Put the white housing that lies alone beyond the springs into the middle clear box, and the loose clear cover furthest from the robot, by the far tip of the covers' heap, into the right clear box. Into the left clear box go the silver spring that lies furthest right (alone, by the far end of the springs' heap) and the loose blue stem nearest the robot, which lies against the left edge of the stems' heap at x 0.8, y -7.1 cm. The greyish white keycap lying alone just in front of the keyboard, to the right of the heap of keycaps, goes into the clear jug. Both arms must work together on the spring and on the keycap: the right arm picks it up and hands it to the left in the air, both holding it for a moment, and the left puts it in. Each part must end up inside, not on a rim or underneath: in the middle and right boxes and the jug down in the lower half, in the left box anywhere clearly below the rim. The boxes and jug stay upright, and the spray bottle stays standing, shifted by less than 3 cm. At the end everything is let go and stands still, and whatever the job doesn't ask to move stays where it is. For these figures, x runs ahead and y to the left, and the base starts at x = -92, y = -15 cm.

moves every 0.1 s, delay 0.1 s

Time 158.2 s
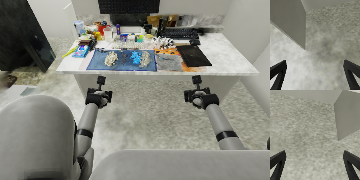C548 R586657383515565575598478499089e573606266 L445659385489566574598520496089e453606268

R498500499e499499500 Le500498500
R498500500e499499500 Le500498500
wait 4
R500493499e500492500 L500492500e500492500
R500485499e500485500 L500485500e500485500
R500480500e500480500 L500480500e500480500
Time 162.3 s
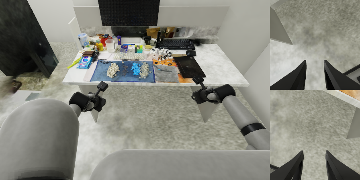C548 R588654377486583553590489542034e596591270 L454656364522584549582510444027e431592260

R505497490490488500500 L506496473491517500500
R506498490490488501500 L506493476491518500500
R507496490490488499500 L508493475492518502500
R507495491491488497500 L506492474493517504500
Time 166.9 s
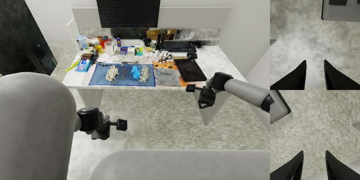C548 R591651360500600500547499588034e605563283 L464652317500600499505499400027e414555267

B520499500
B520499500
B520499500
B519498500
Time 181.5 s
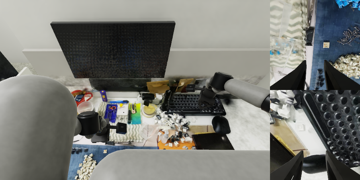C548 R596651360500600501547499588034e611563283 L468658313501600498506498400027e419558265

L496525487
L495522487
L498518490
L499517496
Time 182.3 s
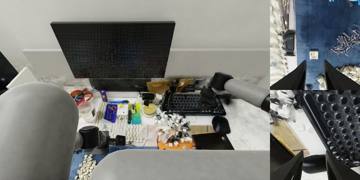C548 R596651360500600501547499588034e611563283 L467671308500600499505499400027e421565263

L500506501
L499505502
L499506503
L499507502
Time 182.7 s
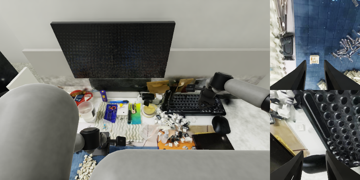C548 R596651360500600501547499588034e611563283 L467674308501600499505498400027e422567263

L500506501
L499506502
L499506502
L499503502
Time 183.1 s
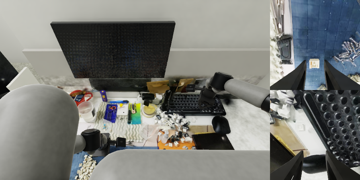C548 R596651360500600501547499588034e611563283 L467677308501600498505498400027e422569263

L500500502
L499500503
L499500502
L499500502
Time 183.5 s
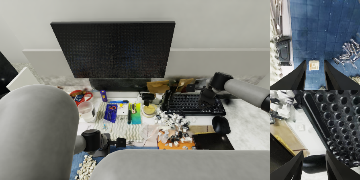C548 R596651360500600501547499588034e611563283 L467677308501600499505499400027e423569263

hold
hold
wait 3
R498504495500500500495 L500499500500500500472
R496509490500500500495 L500499500500500500472
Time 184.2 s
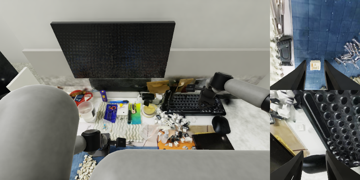C548 R596651360500600501547499588033e611564283 L467677308501600499505499400021e423569263

R495514486 L500499500500500500486
R495515485 L499499500500500500485
R496515485499499500500 L500491500500500500485
R495514484 L500484500
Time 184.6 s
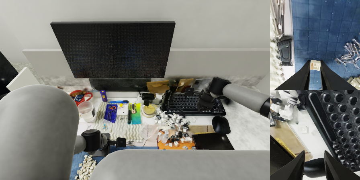C548 R595657356501600501547498588030e611566281 L467677308501600499505499400015e422568263

R495514486 L500476499500502500490
R495515488 L498472498499503501490
R496513490 L500467501499505501490
R497511493 L502464505498507501490
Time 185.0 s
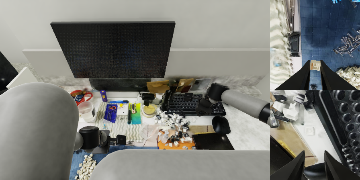C548 R594661353501600501547499588030e611569279 L468667309501600501500501400015e420563263

R497507496 L501471506499506501490
R497507497 L506482515499507500490
R499508497 L514489521498509500490
R499508497 L517491524499509500490
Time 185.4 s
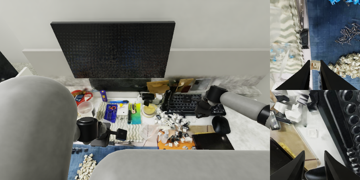C548 R593664352500600501547499588030e610570279 L470658315500600500490500400015e420558266

R499508499 L519493528500508500490
R499507500 L518497526499507500490
R499507499 L519498526499507500490
R499504500 L513497517499504500490
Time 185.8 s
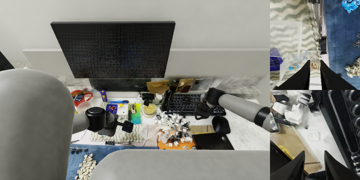C548 R593666351500600500547500589030e609571279 L477658325500600500481500402015e423561271

R500504500 L509497515500503500490
R500503501 L508498513499503500490
R501503500 L507498513499503500490
R501503500 L508496512499503500490
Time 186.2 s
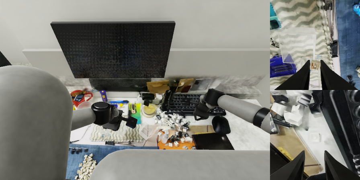C548 R593668351500600500546500589030e609572279 L481657332501600501475501403017e426564276

R501502500 L505497509
R500502500 L504498507499502501490
R500502501 L504498507
R500502501 L504498506499502500490
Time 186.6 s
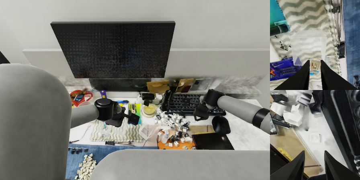C548 R593669351500600500546500589030e608572279 L483657335500600501473501404017e428565278

L504498506
R500501501 L502498505
L501498502
L500498500
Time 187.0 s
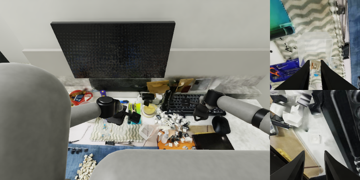C548 R593669351500600500546500589030e608573279 L485657337501600501472501404017e429566279

L499498499
L499498499
L499498500
L499498500
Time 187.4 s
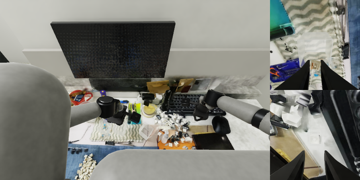C548 R593669351500600500546500589030e608573279 L484657337501600500472500404017e430566279

hold
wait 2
R500505500 L500509500
R500510499 L500518500500501500490
R500508498 L501515499
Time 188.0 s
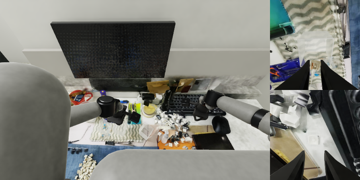C548 R593671351501600501546499589030e607574279 L483660338499600499471499404016e430567279

R499506498 L503515497
R499505501 L503514500
R500505500 L502513499
R498505499 L502511499
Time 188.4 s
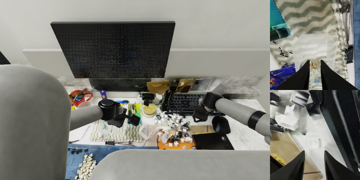C548 R593674351500600500546499589030e606575280 L483665336499600498471498404016e432570279

R499505500 L502509501
R499504501 L501509501
R499503500 L502508500
R500504500 L502507500
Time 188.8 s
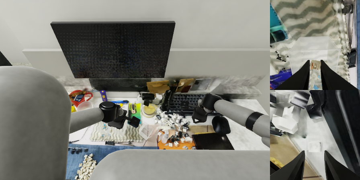C548 R593676351500600500546500589030e605577280 L483668337499600498471498404016e433572279

R500505500 L502507500
R500505499 L502508500
R499502499 L502505500
R499500500 L502502500
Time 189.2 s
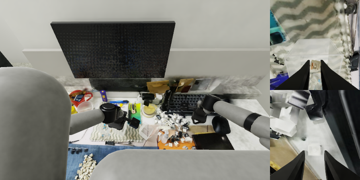C548 R593678351500600500546500589030e604577280 L483671336499600498471498404016e434573279

L502500501
L502500501
L502501501
L502501501
hold
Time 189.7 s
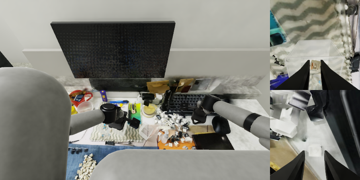C548 R593678351500600500546500589030e604578280 L484671337500600499471499404016e434574279

hold
hold
hold
R500499501500500499470 L500499500500500500514
R500499501500500499470 L500499500500500500511
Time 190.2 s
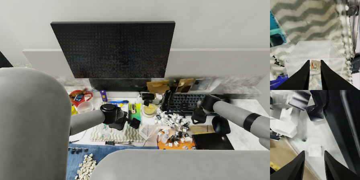C548 R593678351501600500546499589016e604578280 L484671337500600499471499404017e434574279

R499499500500500500484 L500499500500500500509
R500500498500500500484
R500500499500500500484
hold
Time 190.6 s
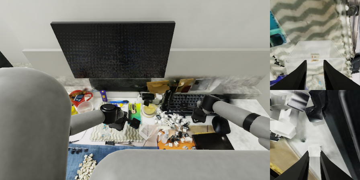C548 R593678351501600501546499589016e604577280 L484671337500600499471499404026e434574279

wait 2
R500490499 L500493500
R500482500 L500487500
R500472499500498503490 L500482499
R501464500501498505490 L497480500
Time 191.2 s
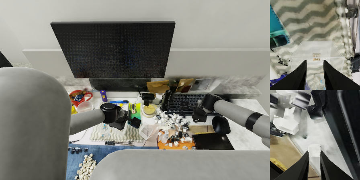C548 R592673351499600501546500589016e608574278 L485667338501600502470502405026e433572279

R503455500502497507490 L496476496
R503450499502496509490 L497472494
R495455499503495510490 L495477495498498496500
R486463498503496509490 L494485495497497491500
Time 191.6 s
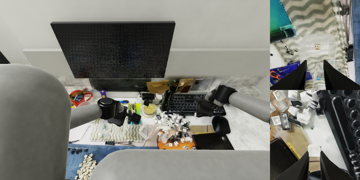C548 R591655351487599504541502591016e616565274 L485658337503600500471501404026e429567278

R480474494502496508490 L492491494497497490500
R474483492501496508490 L494494492498497489500
R470489492502496509490 L496494492498497488500
R464491490502496510490 L494494493497497489500
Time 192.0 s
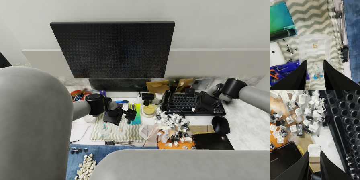C548 R580647349475597505536504593016e619561272 L483654336519598498475503403026e425563275

R476494493502497507490 L496496494498498493500
R477497494502497505490 L497495494498498493500
R472498493502498506490 L498493493498498490500
R461498490501497508490 L495492495498497489500
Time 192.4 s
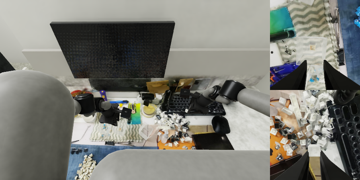C548 R570645346467594507532504595016e620562270 L482652335532595497478504403026e422561271

R472499492500498506490 L495496495498498493500
R471499492501497506490 L496496495498498492500
R466499491502497507490 L495495495498497490500
R457500487501496509490 L490494495498496490500
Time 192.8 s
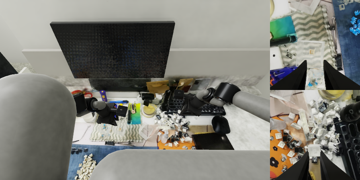C548 R560645344460591508529504596016e618565270 L482649334545589496481505402026e420558269

R468500490500497506490 L492497495498497493500
R470498492501497506490 L494497495497498493500
R465497492502497507490 L496494496497497490500
R458498489502496508490 L493493495497497489500
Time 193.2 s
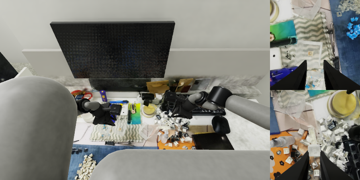C548 R548645341452587508525505597016e616569270 L480647333556583495484505401026e418557267

R469499491501497506490 L493497495498497493500
R472498493502497506490 L494497495498497493500
R467497493502497507490 L496493496498497490500
R457498488502496508490 L492493496498497489500
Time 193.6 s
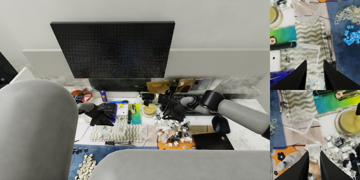C548 R536646338445583507522506597016e614574269 L479645331566575496488505401026e417556266

R469497491501497506490 L493496496498498493500
R471496493502498506490 L495497495497498493500
R466497493502497507490 L496493495497498490500
R457498488502496509490 L494493494497497489500
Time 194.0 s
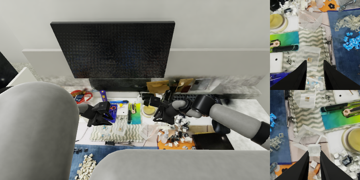C548 R524645335438578507518505598016e610579269 L477642331576565498493505400026e417557264

R470498492501497506490 L495497494497498493500
R476500494501498505490 L496498494497499493500
R470500493502498506490 L497495496498498490500
R460500488501497508490 L497495496497497489500
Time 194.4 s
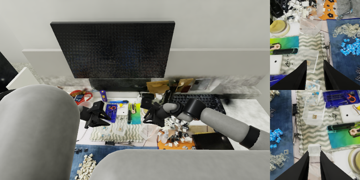C548 R511645333432573507514504599016e605584270 L475641330583556500497504400026e417558263

R472500491500497505490 L500497495497499492500
R474500494501498505490 L503498495498500493500
R471501494502497507490 L504496497499499492500
R467501491502497508490 L503497496498499492500
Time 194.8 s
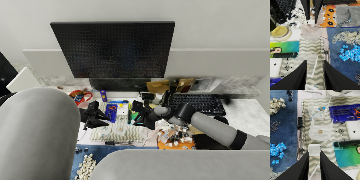C548 R502645330427568505510503599016e600588270 L475640329588548500499503400026e417561263

R476501492501498505490 L502498495498499495500
R481502496501498506490 L507500497
R483503498502497507490 L510502499
R486506497501497506490 L512502499
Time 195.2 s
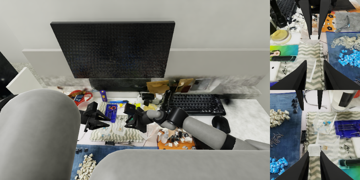C548 R491646328420560504506502600016e595593269 L476640328590543501500501400026e418563262

R492502499501498503490 L509502498
R493501500501499503490 L507502497
R493502501501499504490 L507503498
R493504500500498504490 L509503498
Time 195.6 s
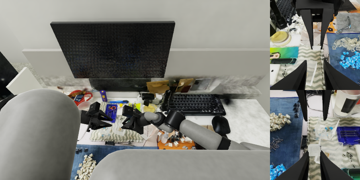C548 R488647328417556503504501600016e593595269 L478641329590543501500502400026e418564262

R494504500501498504490 L509503497
R493502501501498504490 L508503497
R494503500501499503490 L508503497
R496501500 L506502497
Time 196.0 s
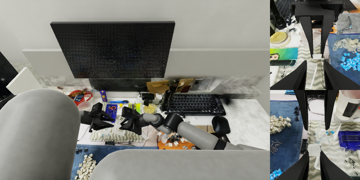C548 R486649327414552501501500600016e591596268 L481642328590543501500502400026e419565262

L504501497
L503500498
L502500498
L502500498
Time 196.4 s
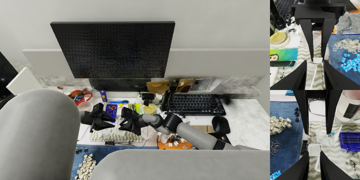C548 R485649327414551501501500600016e590596268 L481642328591542501500501400026e419565262

L502500498
L502500499
hold
hold
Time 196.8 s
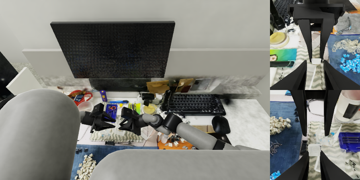C548 R485649327414551501501499600016e590596268 L482642328591542500500501400026e419566262

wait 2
L503501499
L506503499500501499500
L505502499
L505502499
L502503499
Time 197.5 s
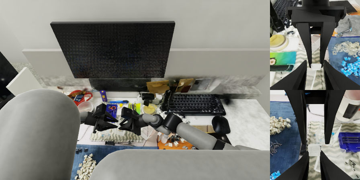C548 R485649328414551501501499600016e590597268 L485642328591541500499501400026e420567262

L503503499
L504503499
L505503500
L502502500
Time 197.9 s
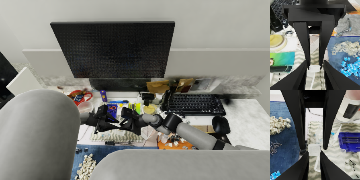C548 R485649328414551501501499600016e590597268 L486644327591542499499501400026e420568263

hold
hold
hold
L499500500500500500474
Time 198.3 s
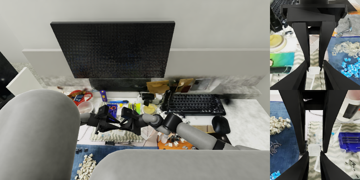C548 R485649328414551501501499600016e590597268 L487644327591541499499501400026e421569263

L499500500500500500474
L500500500500500500484
L500500500500500500484
L500499500500500500484
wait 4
R500500500500500500514
R500499500500500500510
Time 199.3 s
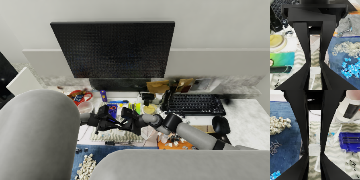C548 R485649327414551501501499600016e590597268 L487644327591541499499501400016e421569263

R500499500500500500508
hold
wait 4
R507498500
R513496500
